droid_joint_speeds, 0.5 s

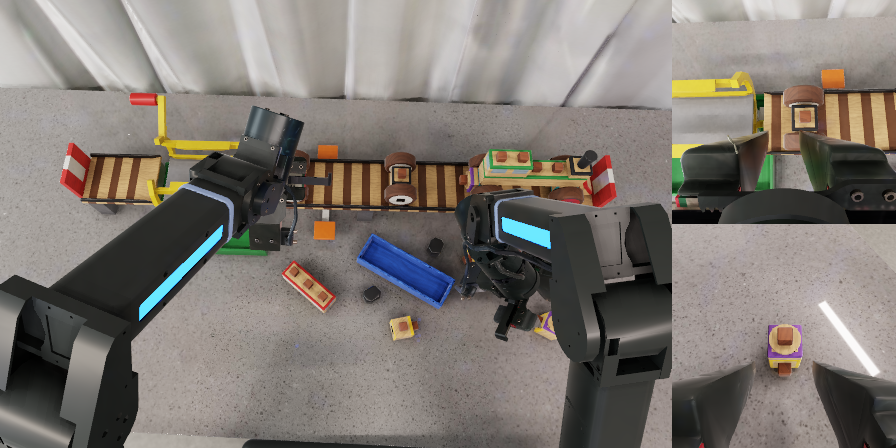R joints 7 135 72 -57 33 -44, 274 -315 65, -35 -59 -72, -86 50 1, 45. L joints -22 120 81 -23 -13 165, 472 100 167, 50 2 -87, -5 -100 -5, 28. Camera 150 3 845, 33 1 -94, -1 -100 -1

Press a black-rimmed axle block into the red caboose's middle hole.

[0.00, 0.01, 0.01, -0.01, 0.00, 0.00, 0.45, -0.07, 0.17, 0.13, 0.02, -0.02, -0.08, 0.67]
